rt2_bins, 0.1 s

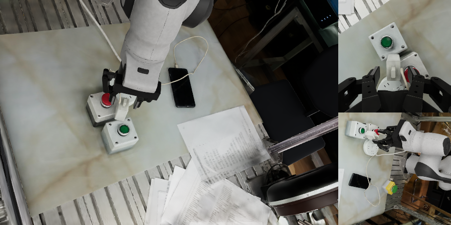R 557 -133 136, 12 0 -99, -48 -88 -6, 49. Camera 810 -407 749, -26 51 -82, 40 83 39

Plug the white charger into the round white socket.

0 128 128 126 128 128 128 105
